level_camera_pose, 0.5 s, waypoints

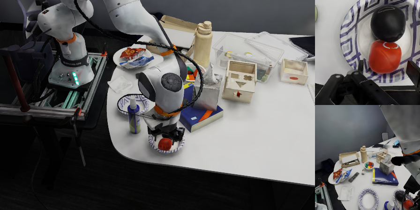R 29 904 745, -5 99 13, 97 8 -23, 68. Camera 969, 0 69 73, 100 0 0
R507726436495599513597508477068

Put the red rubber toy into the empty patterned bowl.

R508735438496599515598507480068
